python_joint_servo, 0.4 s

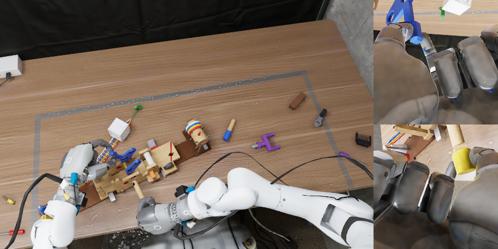R joints -28 -34 -59 -127 -119 55 0, 333 145 76, 72 27 -64, 32 -95 -4, 21, tips -60 -148 231, -57 -177 232, -30 -145 134, -9 -147 131, 10 -153 122. L joints 81 32 -11 -122 27 -2 -19, 488 217 172, 27 -59 -76, 94 33 8, 11, tips -57 157 220, -57 178 222, -30 153 127, -9 155 123, 10 161 115. Camera 47 80 1131, 46 -9 -88, -19 -98 0
right.servo_j([-0.485, -0.588, -1.028, -2.214, -2.083, 0.958, 0.008])
right.gripper.move(0.021)
right.move_thumb(-0.060, -0.148, 0.231)
right.move_index(-0.057, -0.177, 0.232)
right.move_middle(-0.030, -0.145, 0.134)
right.move_ring(-0.009, -0.147, 0.131)
right.move_little(0.010, -0.153, 0.122)
left.servo_j([1.411, 0.553, -0.198, -2.138, 0.467, -0.028, -0.339])
left.gripper.move(0.011)
left.move_thumb(-0.057, 0.157, 0.220)
left.move_index(-0.057, 0.178, 0.222)
left.move_middle(-0.030, 0.153, 0.127)
left.move_ring(-0.009, 0.155, 0.123)
left.move_little(0.010, 0.161, 0.115)

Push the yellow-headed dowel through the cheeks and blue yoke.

right.gripper.move(0.000)
right.move_ring(-0.009, -0.147, 0.130)
left.servo_j([1.410, 0.549, -0.181, -2.103, 0.480, -0.051, -0.313])
left.gripper.move(0.000)
left.move_index(-0.057, 0.179, 0.222)
